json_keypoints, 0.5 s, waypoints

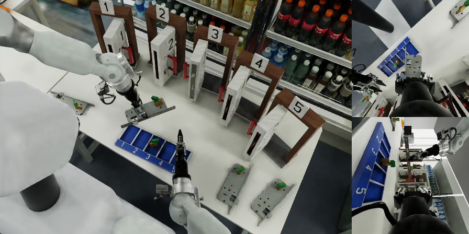R 456 -90 139, 85 52 0, 0 0 100, 32. L 479 94 128, 16 -24 -96, 63 77 -9, 68. Camera -13 -343 1179, 44 25 -86, 50 -87 0
{"right": {"points": [353.7, -152.2, 139.4, 456.0, -89.5, 113.2, 456.1, -89.7, 165.4]}, "left": {"points": [459.8, 123.0, 242.8, 506.8, 127.6, 124.0, 451.1, 59.9, 132.0]}}

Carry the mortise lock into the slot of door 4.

{"left": {"points": [456.4, 56.0, 254.2, 491.9, 52.6, 137.3, 465.7, 14.2, 139.7]}}
